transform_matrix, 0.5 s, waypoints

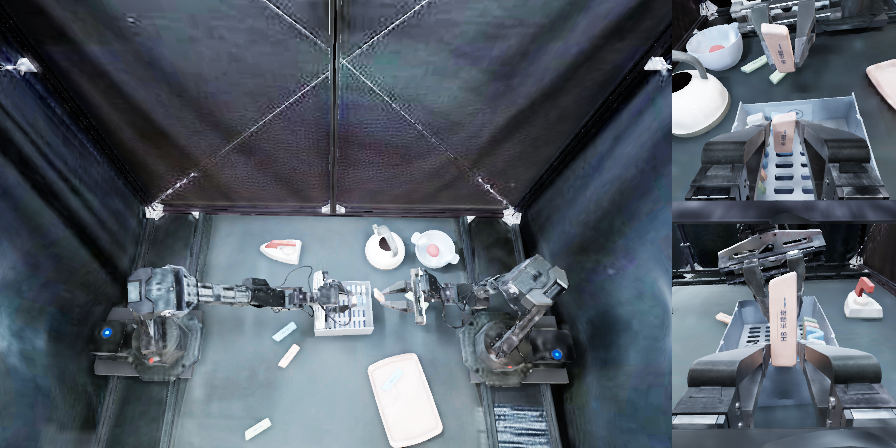R 115 -144 114, -2 99 -15, 100 1 -4, 20. L 111 -53 103, 12 -88 -45, -99 -7 -14, 20. Camera -211 -2 1252, 44 0 -90, 1 -100 1
right matrix: 0.042 0.999 -0.020 0.115 0.151 0.014 0.988 -0.144 0.988 -0.044 -0.150 0.114; gripper: 0.020
left matrix: -0.089 -0.988 0.124 0.111 -0.462 -0.070 -0.884 -0.053 0.882 -0.136 -0.451 0.103; gripper: 0.020

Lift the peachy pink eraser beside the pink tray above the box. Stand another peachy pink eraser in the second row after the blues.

right matrix: 0.042 0.999 -0.020 0.114 0.150 0.014 0.989 -0.144 0.988 -0.044 -0.149 0.114; gripper: 0.000
left matrix: -0.086 -0.989 0.124 0.111 -0.469 -0.070 -0.880 -0.052 0.879 -0.134 -0.458 0.089; gripper: 0.000
